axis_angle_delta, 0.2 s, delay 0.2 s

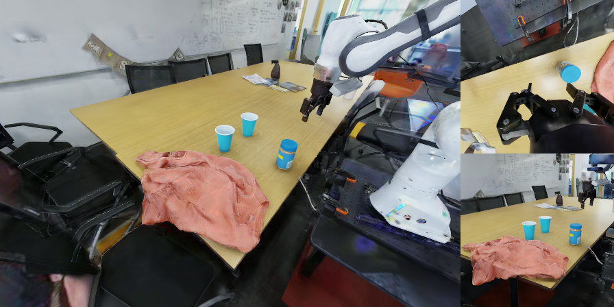R 380 -69 233, 0 -10 -99, 36 93 -10, 88. Camera 257 697 565, 45 -65 -61, -80 -60 4

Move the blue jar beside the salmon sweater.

position: 5.0 4.1 -3.0; rotation: 0.25 -0.04 -0.97 17.8
